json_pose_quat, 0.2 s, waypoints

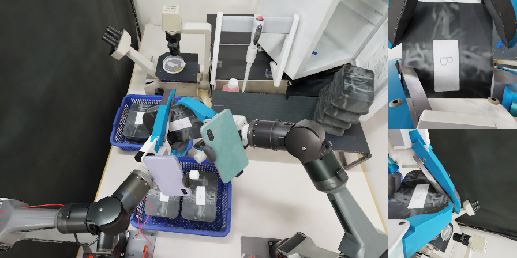R 262 40 400, 35 82 -45, 36 33 87, 120. L 273 74 379, 88 -44 -19, -35 -33 -88, 127. Camera -81 7 915, 53 3 -85, 6 -100 0
{"right": {"position": [0.262, 0.040, 0.400], "rotation": [0.055, 0.253, 0.814, 0.519], "gripper": 0.120}, "left": {"position": [0.273, 0.074, 0.379], "rotation": [0.201, -0.548, 0.544, -0.603], "gripper": 0.127}}

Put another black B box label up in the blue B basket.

{"right": {"position": [0.263, 0.037, 0.398], "rotation": [0.058, 0.258, 0.815, 0.515], "gripper": 0.101}, "left": {"rotation": [0.201, -0.548, 0.546, -0.601]}}
